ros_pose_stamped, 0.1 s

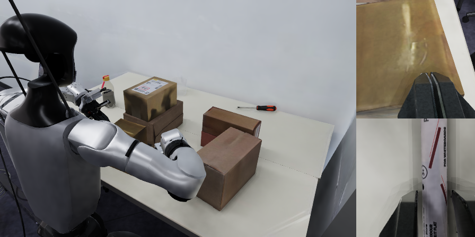R 217 -156 17, 21 32 -92, 82 -58 -1, 19. L 199 57 153, -4 -89 -46, -99 8 -7, 0. Camera -273 -499 595, 73 46 -51, 53 -85 1
right_pose: {position: {x: 0.2171, y: -0.1556, z: 0.0167}, orientation: {x: -0.872, y: -0.450, z: -0.170, w: 0.093}}
right_gripper: {position: 0.0189}
left_pose: {position: {x: 0.1989, y: 0.0569, z: 0.1528}, orientation: {x: 0.566, y: -0.639, z: 0.373, w: 0.363}}
left_gripper: {position: 0.0000}

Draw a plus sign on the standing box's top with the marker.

right_pose: {position: {x: 0.2172, y: -0.1550, z: 0.0167}, orientation: {x: -0.871, y: -0.450, z: -0.171, w: 0.093}}
right_gripper: {position: 0.0399}
left_pose: {position: {x: 0.1988, y: 0.0578, z: 0.1499}, orientation: {x: 0.573, y: -0.638, z: 0.364, w: 0.365}}
